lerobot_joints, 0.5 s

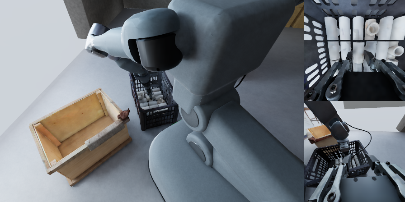R joints 13 12 -91 111 57 14 -13, 399 -142 346, 44 76 -48, 87 -50 2, 47. L joints -7 -78 100 -68 -42 22 28, 398 -2 60, -5 -19 -98, -96 26 0, 33. Camera -273 395 906, 56 -34 -75, -52 -85 -1
{"right_j1.pos": 12.8, "right_j2.pos": 12.2, "right_j3.pos": -90.7, "right_j4.pos": 111.4, "right_j5.pos": 56.8, "right_j6.pos": 13.5, "right_j7.pos": -13.0, "right_grip.pos": 47, "left_j1.pos": -7.3, "left_j2.pos": -78.3, "left_j3.pos": 99.6, "left_j4.pos": -67.8, "left_j5.pos": -41.6, "left_j6.pos": 22.5, "left_j7.pos": 27.6, "left_grip.pos": 32}

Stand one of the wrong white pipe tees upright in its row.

{"right_j1.pos": 12.8, "right_j2.pos": 12.2, "right_j3.pos": -90.7, "right_j4.pos": 111.4, "right_j5.pos": 56.8, "right_j6.pos": 13.5, "right_j7.pos": -13.0, "right_grip.pos": 47, "left_j1.pos": -5.2, "left_j2.pos": -79.0, "left_j3.pos": 99.3, "left_j4.pos": -64.9, "left_j5.pos": -41.0, "left_j6.pos": 21.4, "left_j7.pos": 27.7, "left_grip.pos": 21}
